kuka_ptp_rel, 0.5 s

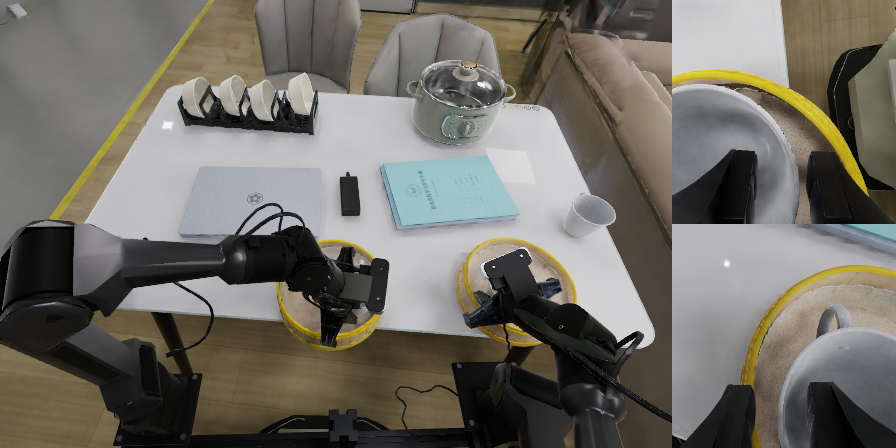R joints -23 32 -15 28 38 -57, 173 -282 100, 65 9 -75, 37 -91 21, 24. L joints -68 93 -60 0 42 33, 136 -30 100, 13 -36 -92, -96 17 -20, 23. Camera -134 1 695, 60 0 -80, 3 -100 2

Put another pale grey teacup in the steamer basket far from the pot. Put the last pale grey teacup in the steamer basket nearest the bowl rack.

R: PTP_REL {A1 -0.78, A2 6.48, A3 -16.54, A4 -10.25, A5 9.76, A6 21.03}
R: GRIP(24.2)
L: PTP_REL {A1 5.23, A2 -11.74, A3 0.25, A4 -2.24, A5 11.17, A6 -1.46}
L: GRIP(28.5)
